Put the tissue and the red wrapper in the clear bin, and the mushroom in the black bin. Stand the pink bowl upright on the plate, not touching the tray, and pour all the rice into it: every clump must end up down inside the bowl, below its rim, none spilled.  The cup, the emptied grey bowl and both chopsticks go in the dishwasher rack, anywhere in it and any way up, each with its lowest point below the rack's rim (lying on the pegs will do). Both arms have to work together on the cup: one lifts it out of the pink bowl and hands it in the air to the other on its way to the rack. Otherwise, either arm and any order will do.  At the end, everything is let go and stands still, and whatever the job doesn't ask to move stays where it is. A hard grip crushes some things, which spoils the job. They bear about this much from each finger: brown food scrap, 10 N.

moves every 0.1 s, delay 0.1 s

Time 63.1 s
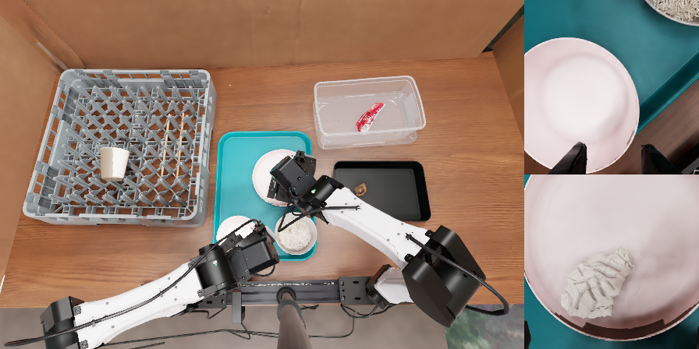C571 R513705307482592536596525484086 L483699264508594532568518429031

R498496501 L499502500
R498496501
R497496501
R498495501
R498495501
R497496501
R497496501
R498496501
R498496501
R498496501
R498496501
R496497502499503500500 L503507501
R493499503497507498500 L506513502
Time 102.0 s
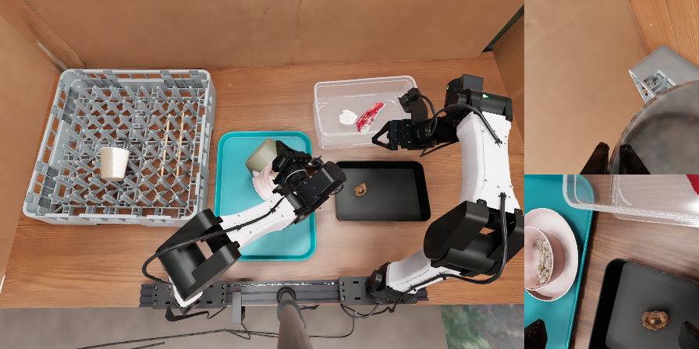C571 R571677330450584522587546520068 L506680330464523590457582462008

L472474520502492461492
L470475520501493463492
L480480516502495472492
L479483515501496475492
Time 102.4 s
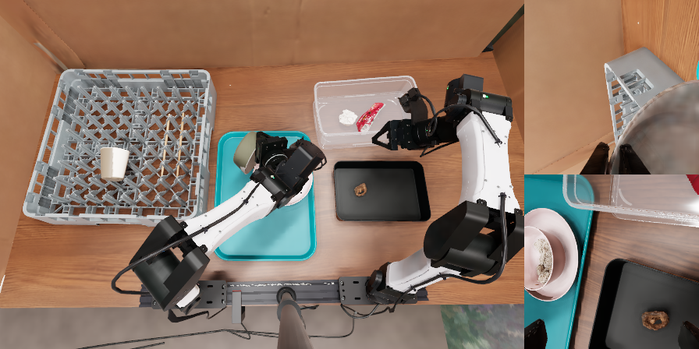C571 R571677330450584522587546520068 L494675335464537586490590457008

L475487515499497476492
L474488514499497478492
L471487514499497478492
L470491513498498477492
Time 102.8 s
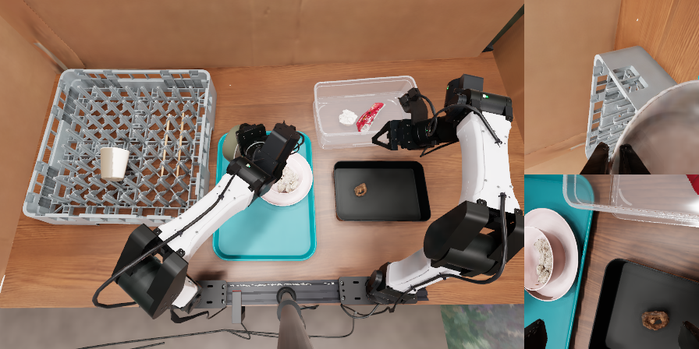C571 R571677330450584522587546520068 L483672339467546583515589457008

L473494512498498480492
L472494511498498479492
L471496511497499478492
L473495511497499480492
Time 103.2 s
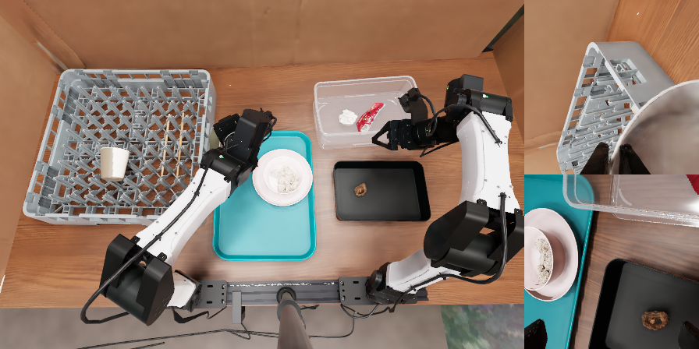C571 R571677330450584522587546520068 L473670342471553580531584456008

L473493512498499480492
L474491514499499478492
L476487515501499479492
L475484517502499478492
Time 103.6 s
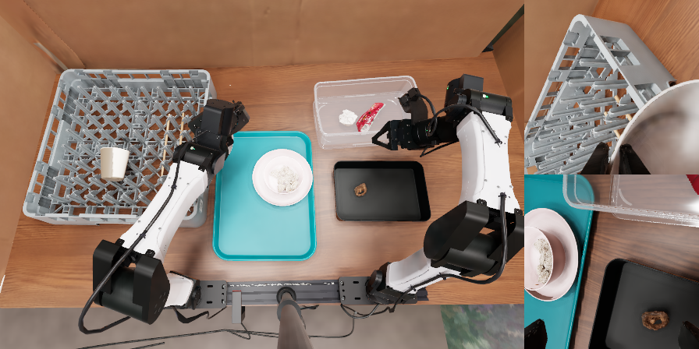C571 R571677330450584522587546520068 L460674345476563574548574452008

L474484518502500478492
L474485518502500479492
L474489519502500479492
L474495520501500479492
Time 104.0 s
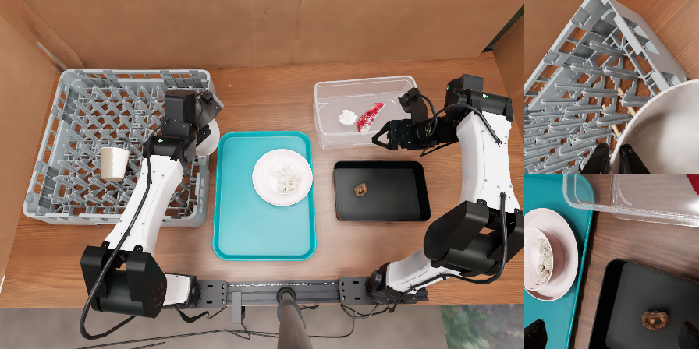C571 R571677330450584522587546520068 L446672348484568572565562456008

L473500520499500480492
L472501520499500479492
L471499521500500479492
L471497521501500479492
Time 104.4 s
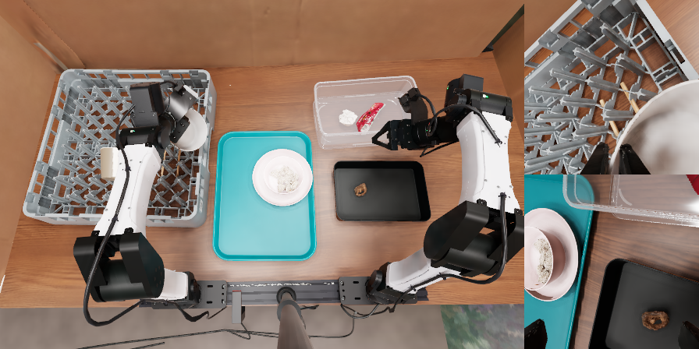C571 R571677330450584522587546520068 L434675352492573568578547458008

L470497521501500479492
L469497521502500479492
L470497521502500480492
L469498521502500479492
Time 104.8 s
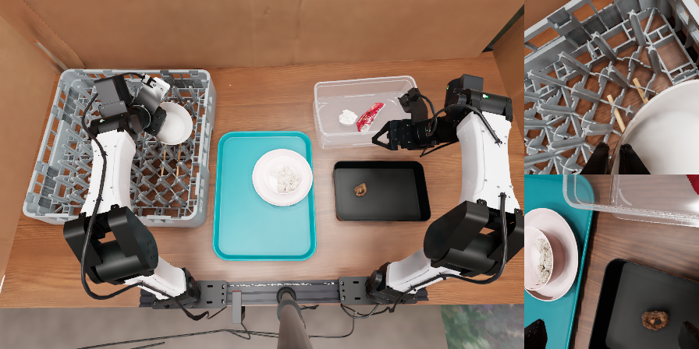C571 R571677330450584522587546520068 L421677356502575566587530462008

L468498521502500479492
L469498520502500480492
L469500519502499479492
L469502520503499478492
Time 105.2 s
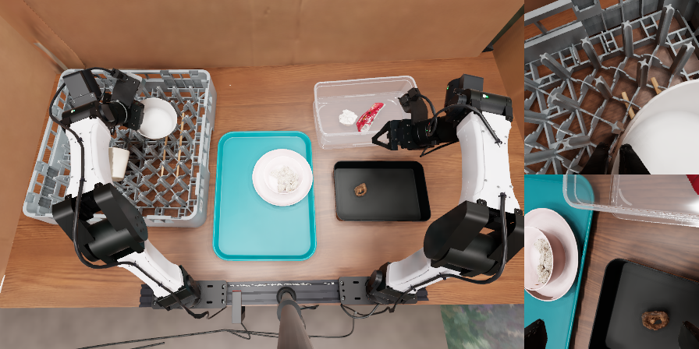C571 R571677330450584522587546520068 L408680360513577563593512466008

L473501518503499481492
L474509516503499480492
L476514516503499480492
L483510513504499484492
